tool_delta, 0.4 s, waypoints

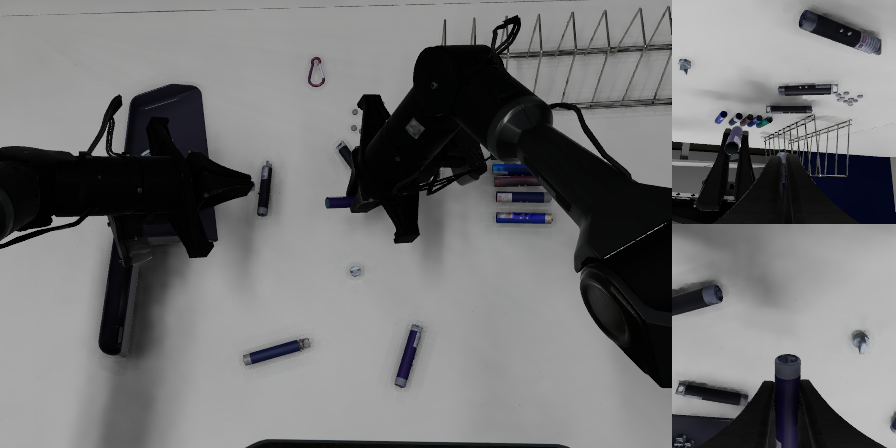R -32 789 390, -42 90 -5, 21 5 -98, 12. L -163 753 391, 75 61 27, -37 3 93, 2. Camera 863, -7 91 41, 100 8 0

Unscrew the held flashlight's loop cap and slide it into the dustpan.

R609537458501536516488 L532535476499535577498
